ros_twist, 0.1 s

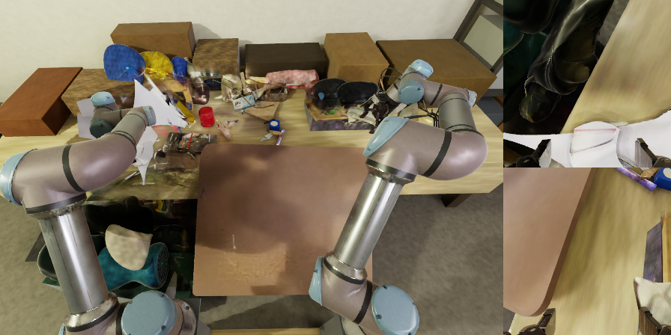R 755 -482 141, 7 32 -94, 96 23 15, 88. L 678 602 52, -6 -1 -100, 89 46 -6, 88. Camera -108 36 922, 63 1 -78, -1 -100 -2

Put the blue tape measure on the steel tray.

right_twist: {linear: {x: 0.000, y: 0.119, z: 0.013}, angular: {x: 0.18, y: 0.06, z: 0.02}}
right_gripper: {position: 0.088}
left_twist: {linear: {x: 0.000, y: 0.000, z: 0.000}, angular: {x: 0.00, y: 0.00, z: 0.00}}
left_gripper: {position: 0.088}
